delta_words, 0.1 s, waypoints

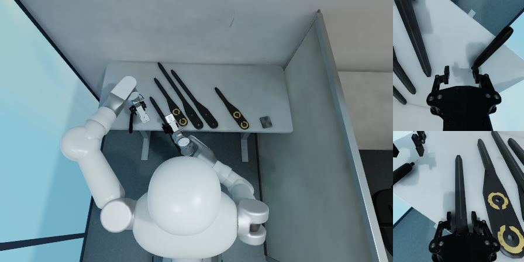R -150 1188 528, -46 50 74, 85 0 53, 41. L -304 1111 574, -4 100 8, -84 1 -54, 46. Camera 1202, 2 93 38, 100 -2 0

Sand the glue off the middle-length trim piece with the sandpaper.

R right 10 up 30 ccw 1 open 29 L right 0 tipaway 0 open 1
